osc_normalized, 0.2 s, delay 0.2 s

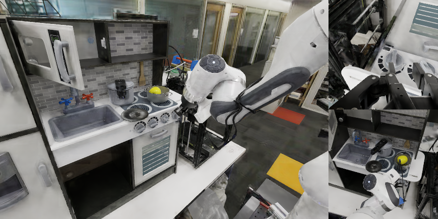R 546 7 527, 53 -28 -80, 1 95 -32, 31. Camera 78 524 909, 67 -58 -48, -64 -77 4

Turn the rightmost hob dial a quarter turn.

[-0.002, 0.005, 0.008, 0.003, 0.002, 0.002, 0.36]
